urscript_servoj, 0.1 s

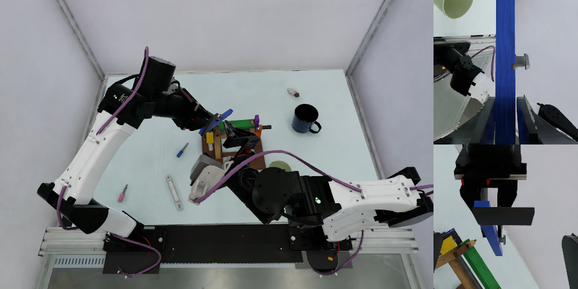R joints 96 72 84 -12 55 -46, 116 23 452, 76 65 1, 44 -52 73, 85. L joints -33 84 104 -66 21 -78, 238 38 361, 34 -67 -67, 44 -51 74, 14. Camera -185 7 961, 50 2 -87, 0 -100 -3
servoj([1.6766, 1.2575, 1.4630, -0.2085, 0.9618, -0.8082]) # right
rq_move(4) # right
servoj([-0.5790, 1.4577, 1.8073, -1.1508, 0.3708, -1.3675]) # left
rq_move(214) # left

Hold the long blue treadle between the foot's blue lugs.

servoj([1.6787, 1.2574, 1.4493, -0.2106, 0.9631, -0.8069]) # right
rq_move(0) # right
servoj([-0.5841, 1.4222, 1.7980, -1.1696, 0.3596, -1.3752]) # left
rq_move(255) # left
